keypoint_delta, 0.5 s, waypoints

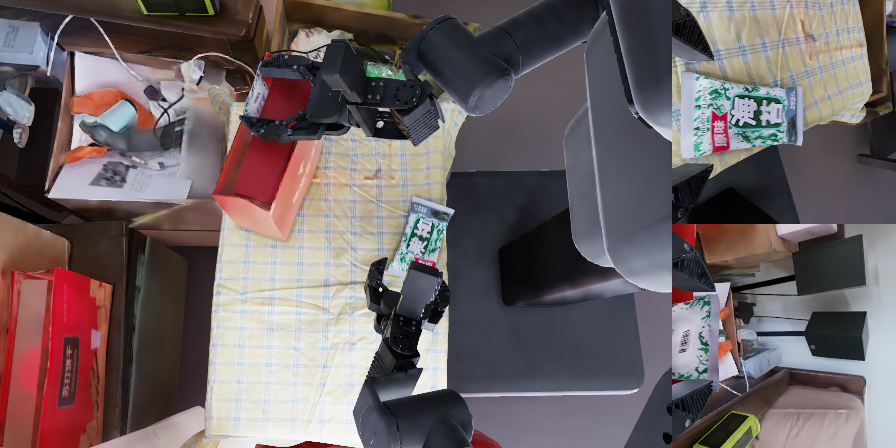R -123 740 369, -91 33 25, 26 0 96, 79. L 130 941 133, 22 72 65, 95 0 -33, 90. Camera 965, 0 97 22, 100 0 0

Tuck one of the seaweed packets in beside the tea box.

R500519500501500505498499496 L505513503503501497494500501
